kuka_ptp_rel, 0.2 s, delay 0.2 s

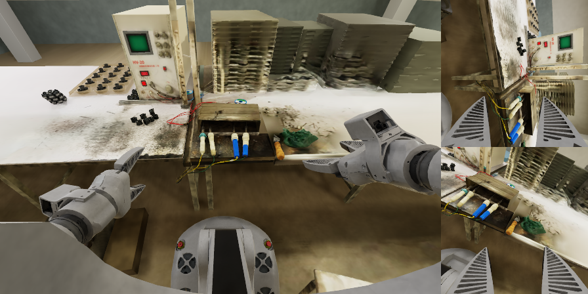R joints -138 -59 60 -167 107 -62 -53, 124 -267 202, 77 1 -64, 30 -89 34, 105. L joints 149 -11 -16 -163 -98 21 32, 118 252 157, 90 -4 -43, 42 -11 90, 107. Camera -225 23 544, 75 0 -67, -1 -100 0

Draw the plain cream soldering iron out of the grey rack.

R: PTP_REL {A1 -0.02, A2 0.17, A3 -4.12, A4 -0.22, A5 -4.82, A6 1.98, A7 1.10}
R: GRIP(78.6)
L: PTP_REL {A1 -3.69, A2 3.77, A3 -1.38, A4 0.59, A5 -1.29, A6 1.47, A7 4.32}
L: GRIP(84.6)
